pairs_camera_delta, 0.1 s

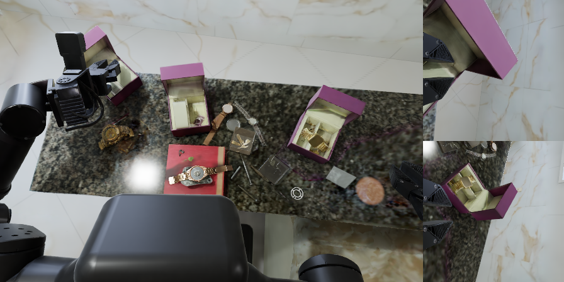R 411 64 588, -24 -57 79, 96 -27 10, 21. L -293 -220 783, 2 -55 84, 100 2 -1, 21. Camera 761, -1 -29 -96

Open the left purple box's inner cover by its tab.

R: grip=-1 | L: position x=-1 y=-6 z=+4 rotation rx=+0.0 ry=+0.2 rz=+0.1 grip=-1
